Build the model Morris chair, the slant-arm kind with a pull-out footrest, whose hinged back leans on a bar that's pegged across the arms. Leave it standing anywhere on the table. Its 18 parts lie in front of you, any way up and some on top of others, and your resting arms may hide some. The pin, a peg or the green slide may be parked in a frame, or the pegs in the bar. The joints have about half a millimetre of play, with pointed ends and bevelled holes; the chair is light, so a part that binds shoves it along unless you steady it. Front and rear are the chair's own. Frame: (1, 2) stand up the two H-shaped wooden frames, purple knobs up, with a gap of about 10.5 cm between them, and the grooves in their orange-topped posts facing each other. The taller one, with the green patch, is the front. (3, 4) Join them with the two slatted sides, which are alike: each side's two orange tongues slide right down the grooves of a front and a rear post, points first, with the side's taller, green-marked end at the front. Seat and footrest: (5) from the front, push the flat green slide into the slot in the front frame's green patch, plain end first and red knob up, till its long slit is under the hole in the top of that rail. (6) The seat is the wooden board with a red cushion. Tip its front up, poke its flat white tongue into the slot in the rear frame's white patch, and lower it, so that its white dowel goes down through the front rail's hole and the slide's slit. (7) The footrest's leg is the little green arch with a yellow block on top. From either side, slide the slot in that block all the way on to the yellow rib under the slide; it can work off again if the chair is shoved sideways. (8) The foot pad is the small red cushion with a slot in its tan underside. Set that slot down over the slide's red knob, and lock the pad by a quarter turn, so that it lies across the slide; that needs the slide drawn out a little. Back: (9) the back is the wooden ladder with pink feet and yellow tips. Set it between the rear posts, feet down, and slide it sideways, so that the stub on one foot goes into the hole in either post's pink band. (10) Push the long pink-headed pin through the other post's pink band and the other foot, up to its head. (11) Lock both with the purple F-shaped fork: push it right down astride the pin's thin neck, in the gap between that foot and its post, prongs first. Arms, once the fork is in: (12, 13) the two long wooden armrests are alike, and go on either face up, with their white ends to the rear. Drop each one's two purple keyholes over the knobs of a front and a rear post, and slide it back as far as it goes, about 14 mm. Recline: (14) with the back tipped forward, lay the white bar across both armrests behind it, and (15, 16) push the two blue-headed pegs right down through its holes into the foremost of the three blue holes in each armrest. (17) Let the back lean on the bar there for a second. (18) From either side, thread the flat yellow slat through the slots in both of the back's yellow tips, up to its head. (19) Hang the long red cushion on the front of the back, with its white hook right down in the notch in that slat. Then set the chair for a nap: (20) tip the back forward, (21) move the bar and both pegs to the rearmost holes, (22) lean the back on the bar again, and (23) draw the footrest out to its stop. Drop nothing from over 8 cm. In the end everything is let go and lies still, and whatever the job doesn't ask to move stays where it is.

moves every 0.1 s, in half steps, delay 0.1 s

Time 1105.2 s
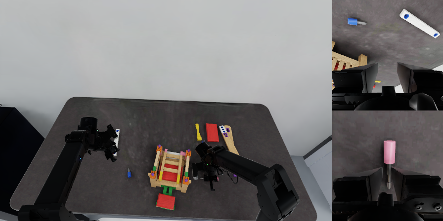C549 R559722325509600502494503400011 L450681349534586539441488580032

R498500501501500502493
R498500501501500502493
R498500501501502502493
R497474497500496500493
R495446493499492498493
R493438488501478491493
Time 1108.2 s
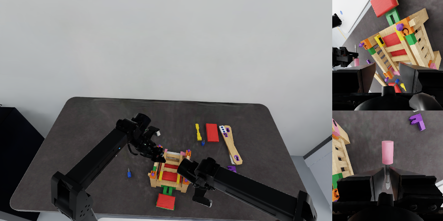C549 R551692314526590535591489460008 L502675330558580485437555555040

R496484491502470488493 L571484478473494487495
R496486491502472488493 L568484476476496488500
R496486491502470488493 L568484476476494488500
R494486492501468487493 L573482477475494486500
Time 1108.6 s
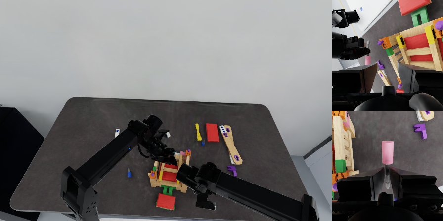C549 R549689313524588540596484477008 L515674326563573474440567543036

R495484493502472488493 L567484479475494486500
R497486493502474488493 L562486481478496488500
R497486493503476490493 L556486484480496489500
R498490494503480490493 L551486483483496490500
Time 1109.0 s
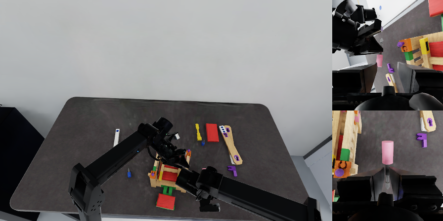C549 R548686312522586545597479494008 L526673322569564466443577529036

R500492496501484493493 L542488487486496493500
R500492496501486493493 L533490491489498494500
R498488494503478492493 L518494497494500496500
R495486493503474490493 L509494501
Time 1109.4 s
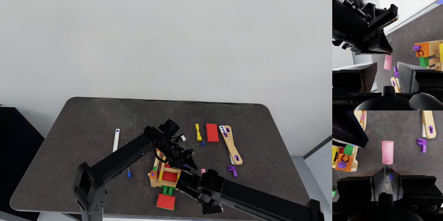C549 R547685311520585548597475504008 L533672319572558462446581521036

R495486493503474490493 L504494500
R496492495501484493493 L504496500
R497490497503482492493 L504496500
R496488495503478490493 L504496500
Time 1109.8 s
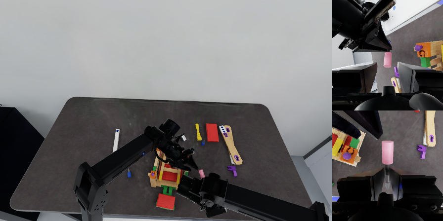C549 R546683310517584551594471517008 L533671319572558462446582520036

R495486493503474490493 L504496500
R496490495503480492493 L504496500
R500494500502490495493
hold
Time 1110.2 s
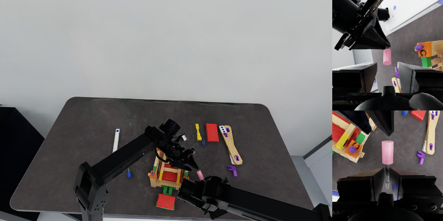C549 R545681309514583553590467529008 L534671320573557462446582521035

hold
hold
L509512496
L519522492503498501500
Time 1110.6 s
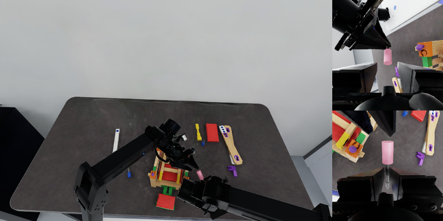C549 R545681309514583554589466529007 L534671319573557462447582521035

L515522494
L513518495
L514516497
L515518494
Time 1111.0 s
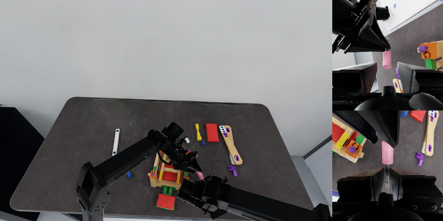C549 R545681309514583554589466529007 L538674318573557462447582522035

L507514497
L506514500
L507514497
L509516496
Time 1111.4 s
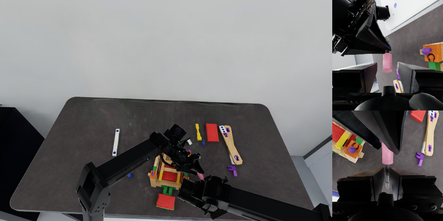C549 R545681309514583554589466529007 L540675317573557463448582522035

L506514498
L503512501
L498510501
L498506501497500503465
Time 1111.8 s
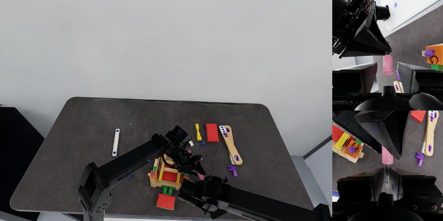C549 R545681309514583554589466529007 L541676316573557463448582522035

L499502498496500502465
L499500498498500501479
L497502499499500503484
L497502499499500503484
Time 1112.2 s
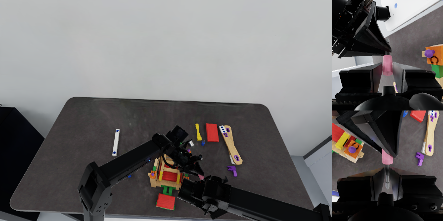C549 R545681309514583554589466529008 L541676316573557462447582522017

L497502499498500501484
hold
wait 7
R500500500500500500518
R500500500500500500518
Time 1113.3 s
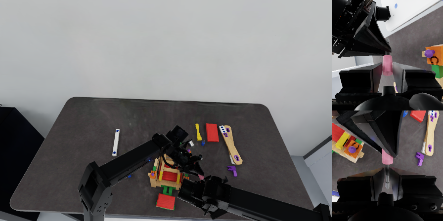C549 R545681309514583554589466529009 L541676316573556461448582521017

R500500500500500500513
hold
hold
hold
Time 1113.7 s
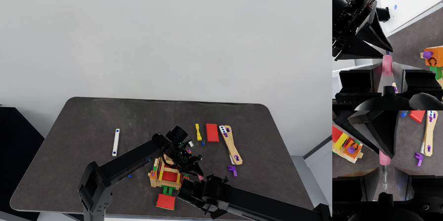C549 R545680309515583555589465529024 L541677316573557461447582520017

hold
R497486486
R496470476500502500500
R498476479 L498484527
R501492493 L495468552501498502490
L490464565
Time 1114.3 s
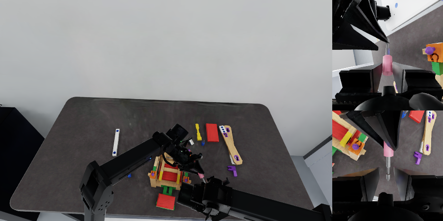C549 R545677306515583554589465530024 L541674319573557462447582521017

L479488560492490501490
R498500501501500502500 L470510560486484502490
L467516567484480502490
L479512543488486503490
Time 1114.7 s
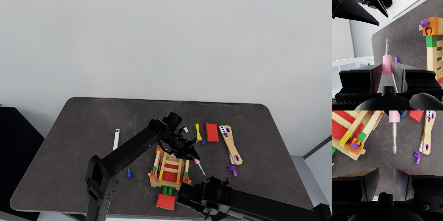C549 R545677306515583554589465529024 L537672332576556466445583514017

R493508525499508509500 L477510538487486501490
R487518547500516515500 L470512547485482500490
R480524558499518518500 L461518559482476499490
R482516535498510512500 L472518542487482501490
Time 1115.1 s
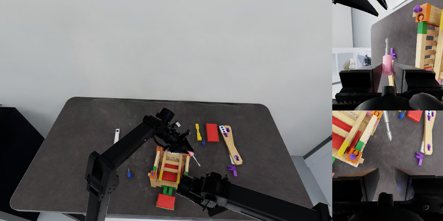C549 R544678312514583554593470522024 L531674342579554471444583502017

R480514536499510513500 L473516535487484499490
R478518548501516517500 L463518541484482498490
R477522559499520520500 L453522549482478499490
R475522560500520522515 L445524551482474499490
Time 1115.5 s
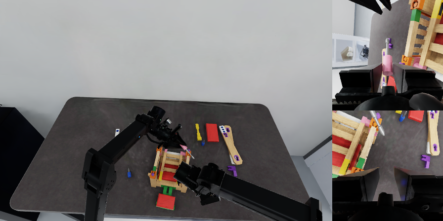C549 R542682320514584552596477512024 L524677350583552477445583489017

R475522560500520522515 L445526544481476497490
R476522557500518522508 L448520541481478497490
R475522560500520522500 L444516538482476494490
R474522563500522522500 L440522533482476494490
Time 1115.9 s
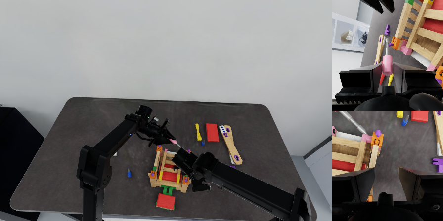C549 R538686331511585551599488500038 L513682359586549486449581472017

R475522560500520522500 L441522531482476494490
R481524549501516517500 L439518525484476493490
R484526539499510513500 L437518521484476493490
R486528534498508512500 L437518519484478493490
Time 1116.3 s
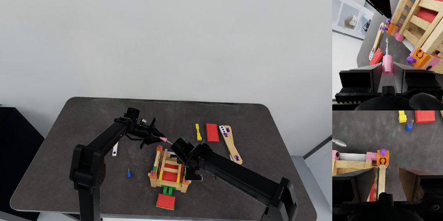C549 R535691342509586550599497488038 L501687365589546496457579456017

R490528528499504509500 L435518516484478493490
R494528522500502506500 L433520510484476492490
R494530518 L432520508484476492490
R494520511 L432520504485478491490
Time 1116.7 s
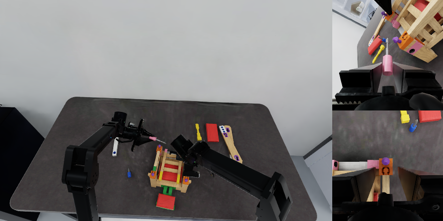C549 R535696346507587550599501484038 L487691368590543506468575442017

R493510505 L434520497485478491490
R492504501 L441518494487480490490
R494504500 L460512497491486493490
R494504500 L482516488494494496490
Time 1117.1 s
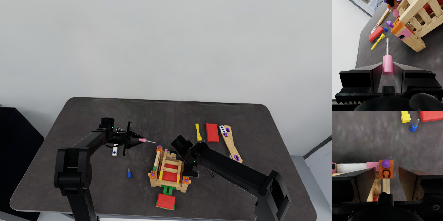C549 R535697347507586550599501484038 L475695368591539516480572433017

R494504500 L496522480
R494504500 L498524479497498497490
R494504500 L498518484
R496504500 L497512488
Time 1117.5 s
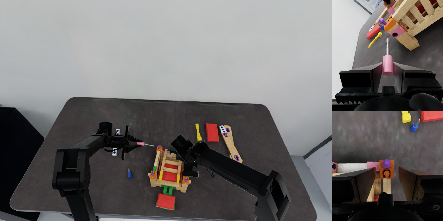C549 R535698347507587550599502484038 L473700365591539517482570431017

L497510488
L497510488498498496490
L499510487
L499510487
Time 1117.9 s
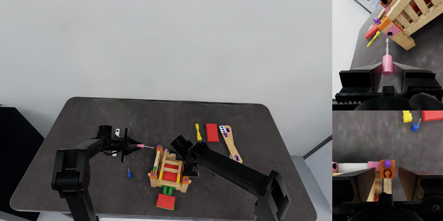C549 R534698347506587549599502484038 L473702363591539518483571431017

L499508492
L500504494
L500500496
L500500496
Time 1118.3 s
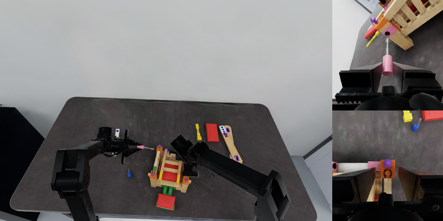C549 R534698347506587549599502484038 L472703362591538518484571431017

L500500496
hold
hold
hold
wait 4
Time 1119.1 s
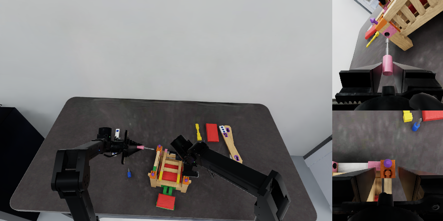C549 R534698347506587549599502484038 L473703361591538518484571431017

hold
R500498500500500500462 L506502498498498501490
R500498500500500500462 L512502497496496502490
R500500500500500500477 L511502500
R500500500500500500477 L510502503
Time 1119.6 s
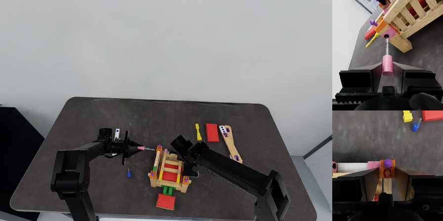C549 R534698347506587549599502484024 L474703360591537518485569430017

R500500500500500500477 L512504502
L513502501
L513502501
L513502501
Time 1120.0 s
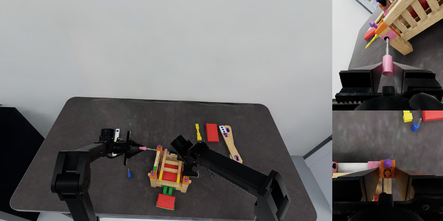C549 R534698347506587549599502484024 L476703360591538518486569429017

L512502502
L513502501
L515502500
L514502498
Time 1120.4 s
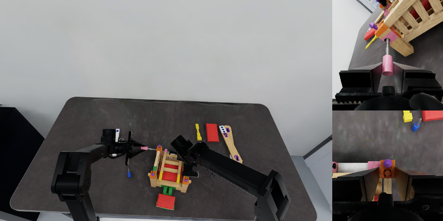C549 R534698347506587549599502484024 L478703360591538519486569429017

L516502498
L518502497
L514502498
L514502498
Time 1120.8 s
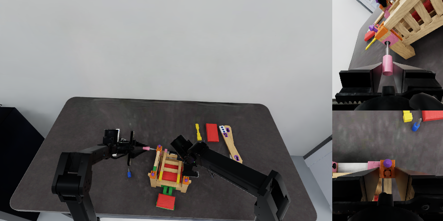C549 R534698347506587549599502484024 L480703360590538519486569430017

L516502498
L516502498
L516502498
L516502498
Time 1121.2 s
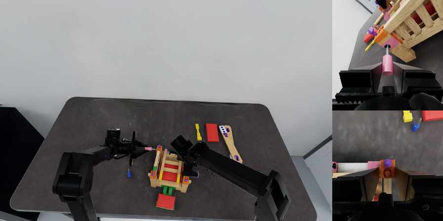C549 R534698347506587549599502484024 L483703359590538519486569429017

L514500498
L514500498
L516502498
L514502498
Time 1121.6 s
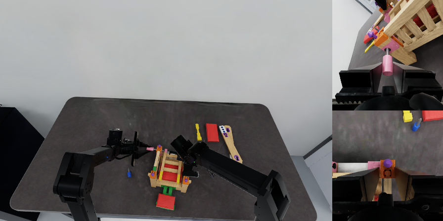C549 R534698347506587549599502484024 L485703359590538519486569429017

L514500498
L516500498
L516500498
L516500498
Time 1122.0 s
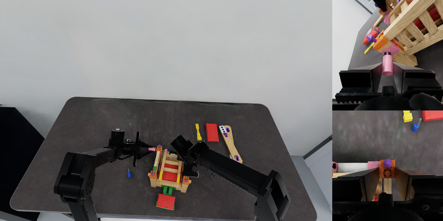C549 R534698347506587549599502484024 L488703359590538519485569429017

L516500498
L514500498
L516500498502498499490
L516500498
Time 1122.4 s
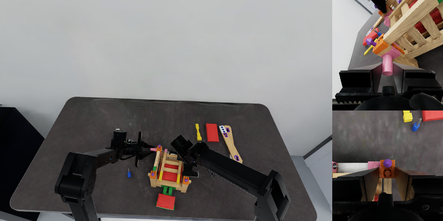C549 R534698347506587549599502484024 L490703358590538519486569429017

L515500500
L521500498
L524502496
L500500500500500500490
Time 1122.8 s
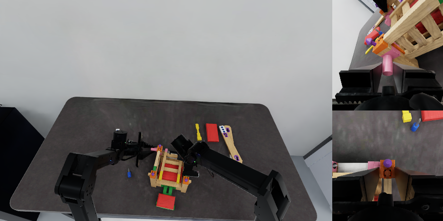C549 R535698347507587549599502484024 L490703359590538522487570430017

R500500500 L500500500
hold
L505500496
R500500500500500500518 L505500496500502500518
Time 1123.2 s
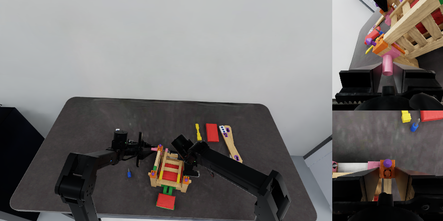C549 R535698347507587549599502484024 L491703359590538522488570429017

R500500500500500500518 L507500495500502500518
R500500500500500500514 L506500498500502500514
hold
hold
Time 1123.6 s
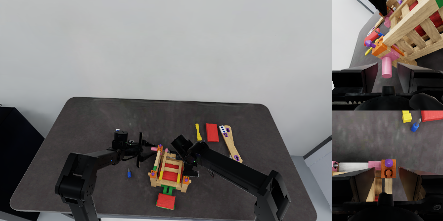C549 R535698347506587549599502484040 L491703358590538521487569429033

hold
hold
R502484495 L484496498
R504466490501504497500 L468492491
R504456490 L459486489
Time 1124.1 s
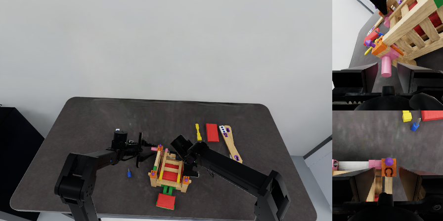C549 R535697347507587549599501484040 L490702358590538521487569429033

R505454491 L460486486
R527468476498518501500 L450476494503492512500
R549478462496532500500 L442464506509482522500
R542488472497526499500 L459474510508486520500
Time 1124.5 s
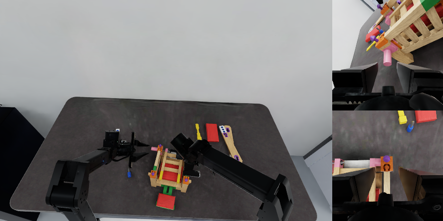C549 R536690343509587548598501479040 L481698356588541525487570429033

R545498473497530499500 L458480513507486523500
R552502468498536501500 L446476511507482527500
R542498476497528499500 L457476511508484520500
R542500476499530498500 L457476511506484521500
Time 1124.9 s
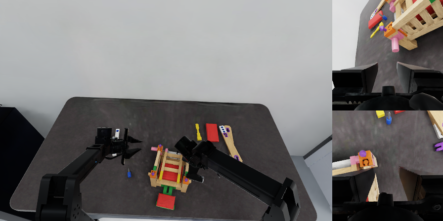C549 R544690337518588543592499462040 L472692358578551536484572432033

R551504472501536497500 L445472514505482528500
R541502479501528497500 L456476514505486524500
R542502481501530497509 L454476510505486524500
R551508477501538497509 L444472510503482529500
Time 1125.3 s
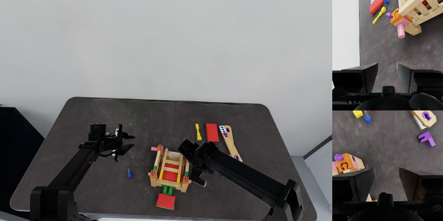C549 R551691333527588538584497447042 L464686360567559544481572433033

R540504481501530497505 L455474512505486524500
R541506485503530497508 L454474510504488524500
R548510485505536496507 L444472510501484530500
R539506489502528495500 L454476510504488524500
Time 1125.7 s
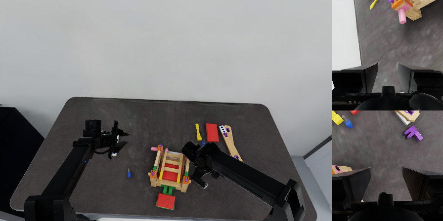C549 R559694329535588532573496431053 L456680362553568551477570432033

R537508491504530494500 L454476508502488527500
R545516493504536494500 L441470509500484532500
R536512494504528494500 L452474509502486525500
R534512499503528492500 L477492503499494513500
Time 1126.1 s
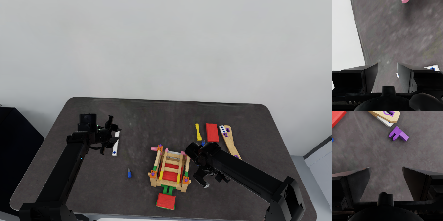C549 R566696327544586525558495419055 L448674364537574556471567431033

R542518502505534491500 L493502499
R550526506506542489489 L496498502
R549528510508544488489 L496496502
R546532518509542485493 L496498502
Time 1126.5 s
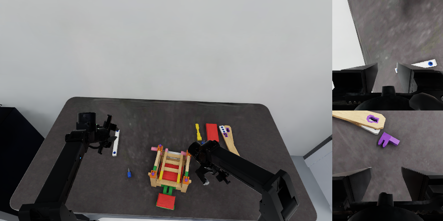C549 R572701328553583517539494408048 L446674363535576556470565430033

R546532522511542485500 L496498502
R543534526511540485500 L497498503
R537530526509536485500 L497498503
R527522519508526488500 L496498502
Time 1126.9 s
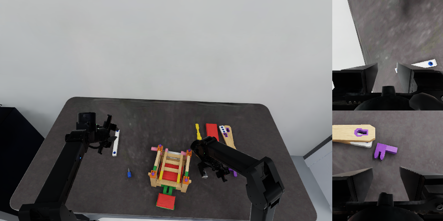C549 R580709333563578505514496401044 L446674363535576556470565430033

R522518512506520489500 L496496502
R520516511505516491500 L497496503
R517516510505514491500 L496498502
R515512509503510492500 L496498502
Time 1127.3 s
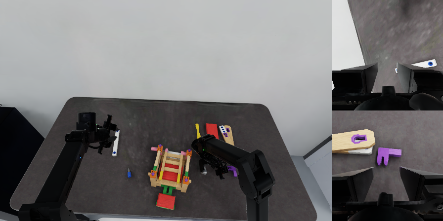C549 R583714335567574500501499400044 L446674363535576555470565430033

R512510508504508494500 L496498502
R512506508504508494500 L496496502
R510506509504508494500 L497498503
R511508506504508494500 L496498502
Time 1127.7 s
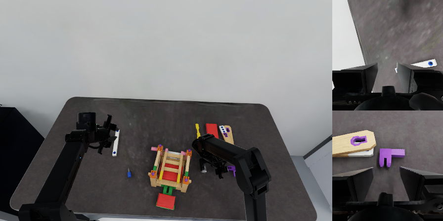C549 R584717337569573497496500400044 L446674364535576556470565430033

R510506504502506495500 L496498502
R508502503502504495500 L497498503
R505498502 L497498503
R505496502 L496498502
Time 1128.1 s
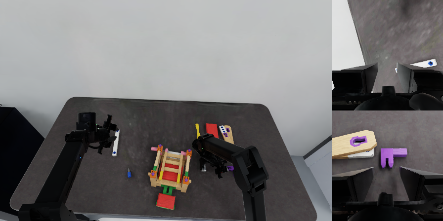C549 R585718338570572496493501400044 L446674364535576556470565430033

R504494500 L497496503
R506494500 L497498503
R506496500 L496498502
R506496500 L496498502
R506496500 L496498502
R506496500 L496498502
R504496500 L496498502
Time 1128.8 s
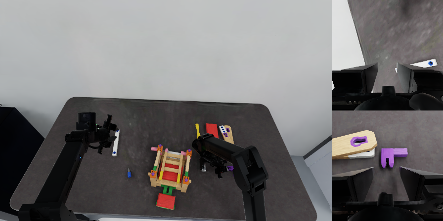C549 R585718338570571496493502400044 L446674364534576556470565430033

R504496498
R501496497
R502498499
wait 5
R511508500
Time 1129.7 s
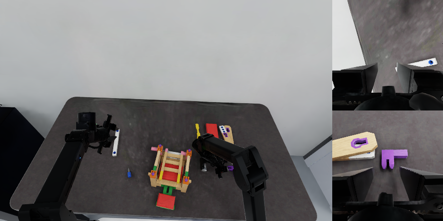C549 R586718338571571496493502400044 L446674364534576556469565430033

R522518500498498501500
R524524501
R519520503
R508512503
